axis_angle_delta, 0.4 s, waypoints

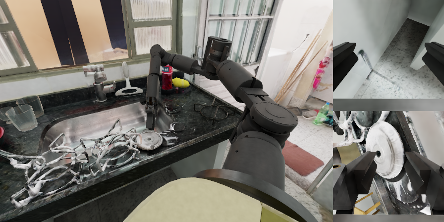R 415 -433 49, -33 63 -70, 33 -62 -71, 38. L 602 416 -353, 74 2 -67, 1 -100 -2, 78. Base. Head -57 32. Camera 87 -43 438, 46 -71 -53, -84 -54 0

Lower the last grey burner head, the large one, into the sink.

right position: -1.2 1.8 -1.7; rotation: -0.19 -0.97 -0.16 0.7; gripper: 3.9
left position: 0.0 0.0 0.0; rotation: 0.26 0.95 -0.19 0.1
head: 0.1 0.0
